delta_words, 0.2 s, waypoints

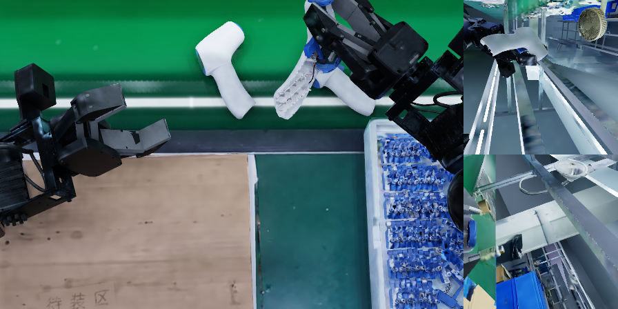R 121 609 402, -73 -12 67, 60 34 72, 43. L -77 626 278, 88 -34 32, -34 -94 -5, 106. Camera 841, 1 94 33, 100 -1 0

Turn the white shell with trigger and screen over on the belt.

R right 25 down 13 away 9 tipnear 4 cw 5 tipright 3 close 22 L left 5 down 4 near 3 tipaway 0 open 1
